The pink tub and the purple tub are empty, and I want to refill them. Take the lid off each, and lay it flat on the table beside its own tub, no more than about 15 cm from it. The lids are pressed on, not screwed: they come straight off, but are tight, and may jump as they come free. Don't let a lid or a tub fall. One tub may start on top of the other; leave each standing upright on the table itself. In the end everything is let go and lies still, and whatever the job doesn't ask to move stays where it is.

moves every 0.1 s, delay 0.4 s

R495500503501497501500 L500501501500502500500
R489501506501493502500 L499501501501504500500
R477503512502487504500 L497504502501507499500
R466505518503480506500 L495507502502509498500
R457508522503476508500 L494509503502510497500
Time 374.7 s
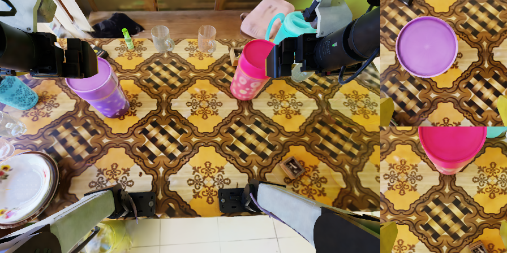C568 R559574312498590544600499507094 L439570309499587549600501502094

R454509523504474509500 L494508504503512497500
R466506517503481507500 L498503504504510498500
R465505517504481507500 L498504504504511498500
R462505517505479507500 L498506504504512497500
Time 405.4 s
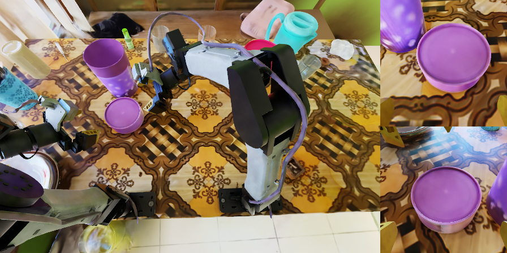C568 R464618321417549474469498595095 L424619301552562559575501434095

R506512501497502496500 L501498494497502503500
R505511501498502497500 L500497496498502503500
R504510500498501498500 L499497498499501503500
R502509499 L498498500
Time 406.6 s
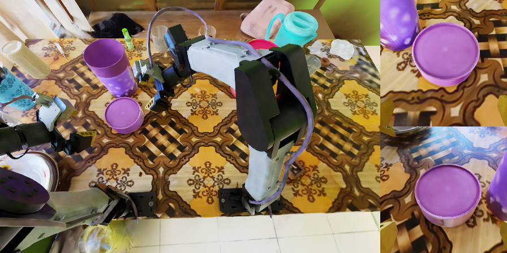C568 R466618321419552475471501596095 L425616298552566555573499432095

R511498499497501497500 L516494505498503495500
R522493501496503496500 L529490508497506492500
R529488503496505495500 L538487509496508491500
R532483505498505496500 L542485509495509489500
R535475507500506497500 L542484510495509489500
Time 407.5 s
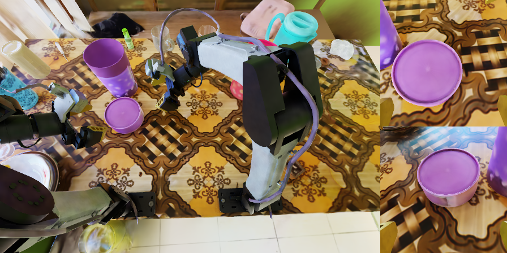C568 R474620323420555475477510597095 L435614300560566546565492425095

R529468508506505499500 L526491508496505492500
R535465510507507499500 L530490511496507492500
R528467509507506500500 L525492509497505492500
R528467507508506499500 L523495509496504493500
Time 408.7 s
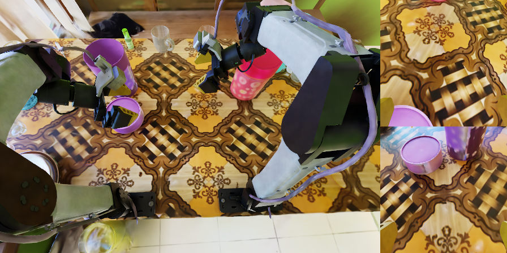C568 R507605333420560499504506600095 L462606308576562519539479411095

R531472500509506497500 L522500516498504495500
R537470500509508497500 L526500520499506495500
R530472500508506497500 L521500517499504495500
R530473498509506497500 L522501517499504495500
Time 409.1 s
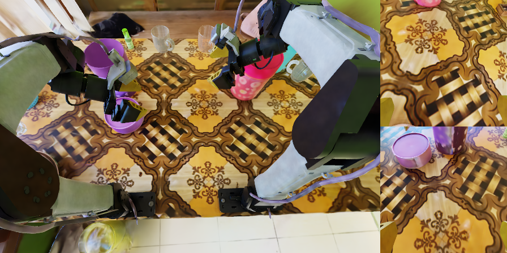C568 R519600335421561510514502599095 L469605311579561511532475409095

R531474496509507496500 L524501519500504495500
R537473495509508496500 L529502523500505495500
R530476495507507497500 L524502519500504495500
R530479495507506497500 L525503520500504495500
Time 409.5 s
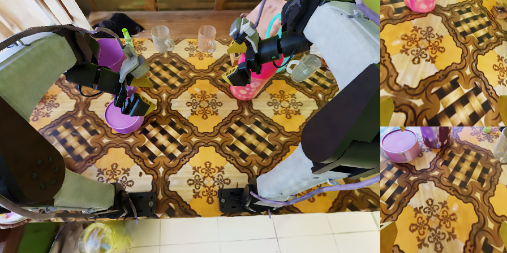C568 R531597337424562519523497597095 L476605315580560505526474407095

R532480494507507496500 L527503523501504495500
R537477494508508495500 L533504527502505495500
R530477494508507496500 L527504521501505495500
R528479493507506496500 L528505522502504494500
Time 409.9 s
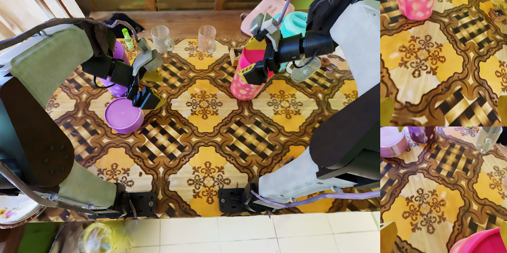C568 R542593336427562529532492594095 L484605320581559500520474406095

R530482492507506496500 L531505525502504494500
R535484492506507496500 L537506530503505494500
R528484493506506497500 L532505524502505494500
R524487494505505498500 L532506523503504494500
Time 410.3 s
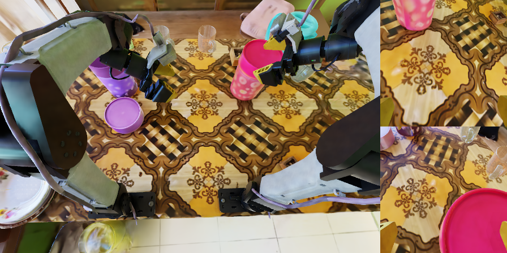C568 R554592336432563538541489591095 L492605326581558496513475404095

R524491494504505499500 L532506524504504493500
R528494494504505500500 L537506529505505493500
R522494495503504500500 L532506524504504493500
R519501497502503503500 L533506522504505493500
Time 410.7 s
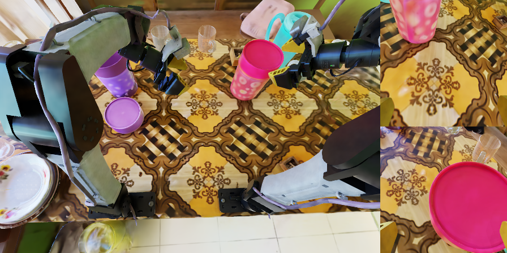C568 R565592334437563546549486586095 L502606333582557493507478403095

R517506498501502505500 L534505523505504492500
R519511499500503506500 L538505529507505492500
R515507499500503506500 L532506522505504493500
R510509499500501507500 L530505519505504493500
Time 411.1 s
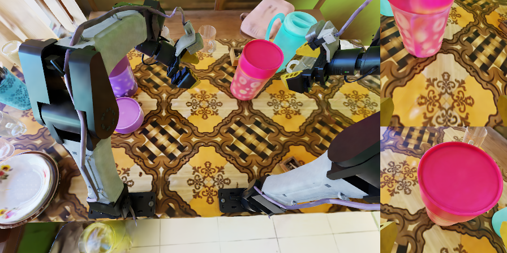C568 R574593332441563551555484582095 L511607339584554492502483402095

R505510500500500508500 L525504517504504493500
R503513500500500509500 L524503518505503492500
R503511500499500509500 L522504516504503493500
R501508499500500508500 L520506512503503494500
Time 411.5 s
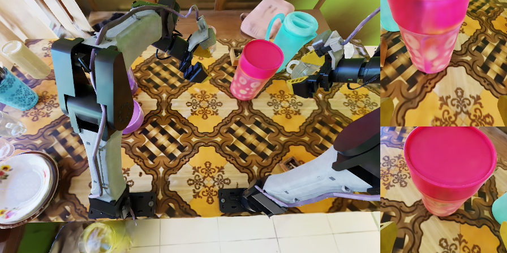C568 R581598331441562552559489580095 L521608346585552492498489401095

R500504500500500507500 L518505511503503494500
R498501500500500506500 L514505509502503495500
R496500500500500506500 L512506507501503495500
R496501499499500506500 L511506507501503496500
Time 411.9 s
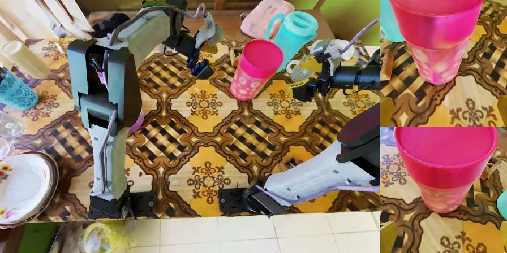C568 R584604331438560551560494580095 L526607350587549493495494400095

R496502499499500506500 L511508505500503496500
R496503499499500506500 L511509504500503496500
R496500499499500506500 L509509502499502497500
R495498499500500505500 L507509501499502497500
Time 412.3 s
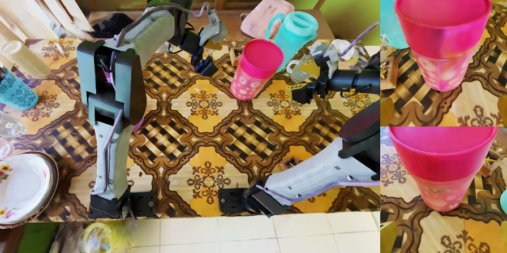C568 R585607332437559550560497580095 L529606352588547493494497400095

R495495499500500504500 L506508502500502497500
R495494498501500504500 L506508502500502497500
R495494498501500504500 L506508502500502497500
R495494498501500504500 L505508502
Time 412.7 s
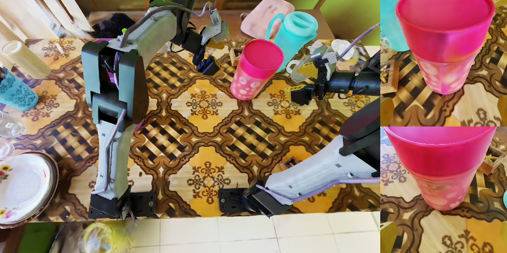C568 R585609332435558550561499580095 L531606353588546493493498400095

R495494499500500503500 L504505501
R496495499 L502501501
R497497499
R499497500
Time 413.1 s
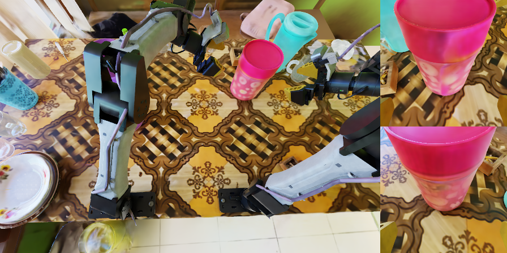C568 R585609332435557550561500580095 L532608353589545492492497400095

R499498500
hold
hold
hold
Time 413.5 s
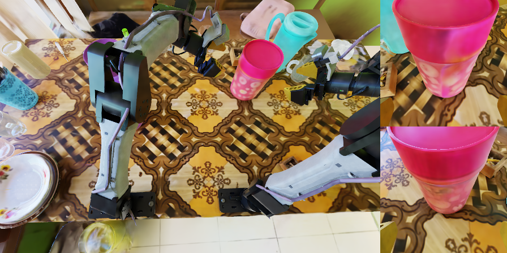C568 R584608331433555550561502579095 L532608354589544491491498400095

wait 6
R495504509501495499500 L509503501500499500500
R489509517501489500500 L518507502501498500500
R482515527501485499500 L528512500
R476523533499484500500 L533518498
R479523523498488501500 L525516500500497502500
R479518519498492501500 L525515502500497502500
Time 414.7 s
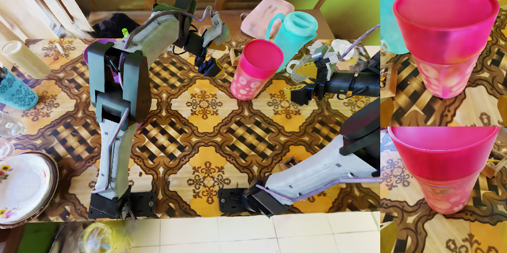C568 R584608332433555549560501580095 L533608354590543491491498400095

R478514517499495501500 L526516503499497502500
R476509515499496502500 L526514498499499502500
R474507513499497504500 L526509494500501500500
R477504508498497507500 L524499489502504498500
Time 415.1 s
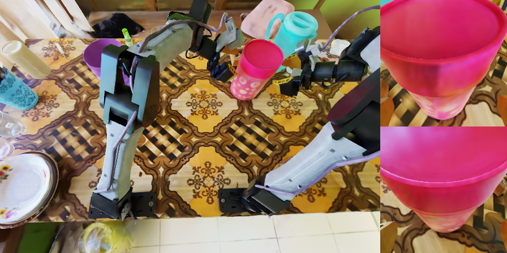C568 R577612341426555539547500588095 L544610350590542489489499401095

R475501506499497508500 L528495480501507496500
R476498505499496508500 L528492477502509496500
R476496504499497509500 L528489476502510495500
R477490504500497508500 L526483475502510495500
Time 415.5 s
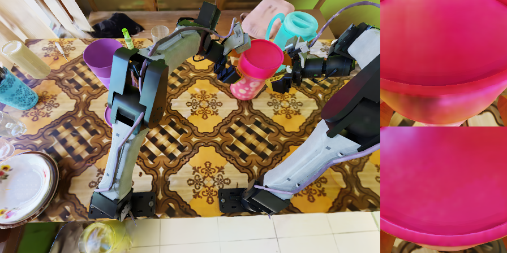C568 R571613344425555536543500590095 L549613351590543490491497400095

R478485503500497507500 L524477475502509494500
R475485498501497507500 L516477472503508494500
R472486493502497506500 L509476469505507494500
R462486483502497506500 L498477459505507494500
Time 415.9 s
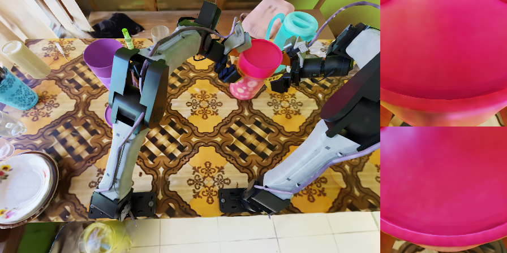C568 R570613344424555536543500590095 L549613352590543491492497400095

R456487477502497505500 L490477453505507494500
R459488483502497505500 L493477460505507494500
R460489484503496505500 L492477461506506493500
R460492482502496506500 L491479460506506493500
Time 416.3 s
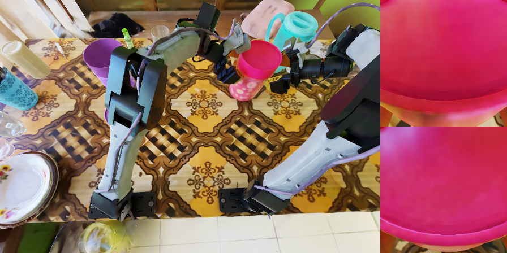C568 R569612342424555536543501590095 L548613349590543492492497400095

R457493477501496507500 L487479456506506493500
R456493476501497507500 L485479455504506494500
R457493476501497507500 L484480455505506493500
R457493474501497507500 L483480454504506493500
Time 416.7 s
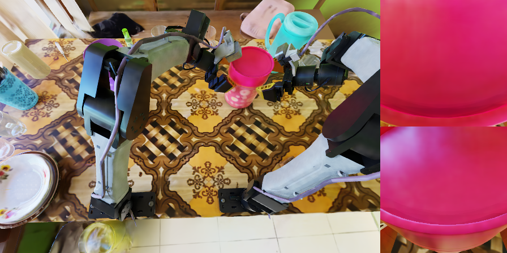C568 R561611334424555535542500591095 L540613341589544493494496400095

R466494484501497507500 L492480464504507493500
R468494484501497507500 L492480465504507492500
R466494482500497507500 L489481462504507492500
R459494474500497507500 L482482454503507492500
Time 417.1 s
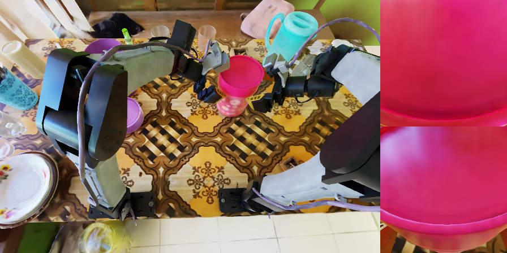C568 R551611324424555534541500591095 L530613331589545495496496400095

R467494482499497507500 L489481462502507492500
R469494483499497507500 L490482462502507492500
R468495481499497507500 L488483461502507492500
R463496474499497507500 L481484453502507492500
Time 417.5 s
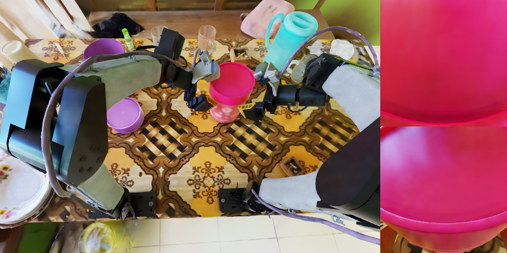C568 R543611317423555534540499592095 L523613323589546496497497400095

R470494481499498506500 L489483460502507491500
R471494482499498506500 L489483461501507491500
R470495481499498506500 L487484460502507491500
R465496475499497505500 L481485454502506491500
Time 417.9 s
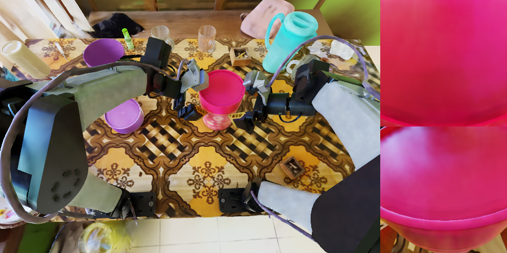C568 R535611310423554532538500592095 L515613316589546497499497400095

R473495483499498505500 L489484461501507491500
R473495483500497505500 L488485462502506490500
R470496481501497505500 L485486462502505490500
R470496481502496504500 L485486462502504490500
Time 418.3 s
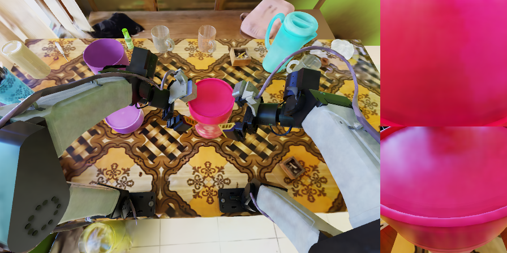C568 R528610302422554531537500593095 L507613307588547498500496400095

R474501483502496504500 L489491467502504491500
R478507488502496503500 L493498475502503491500
R485511492501496502500 L497502481501503492500
R491517492497496500500 L500505484500503494500
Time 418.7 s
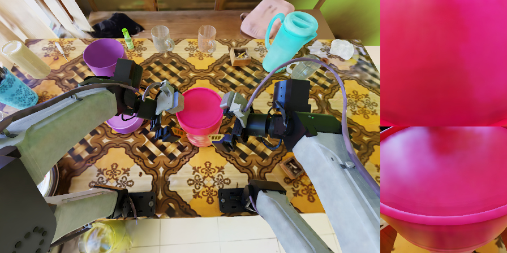C568 R520610294421553530535500593095 L499613299588547499501496400095

R500521489493497499500 L497507485499503498500
R505522487493497497500 L492508486498502500500
R511520486496494497500 L486506485494502500500
R515509489502491499500 L481503488492501500500
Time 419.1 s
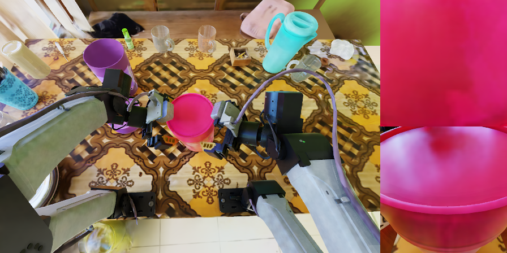C568 R515610291420551532534494594095 L495613296589545501502499400095

R512499498509486501500 L485497491489501501500
R506491505515481502500 L492492492488502501500
R500488507516483502500 L497493491490502501500
R500488508517483504500 L497495490488502502500
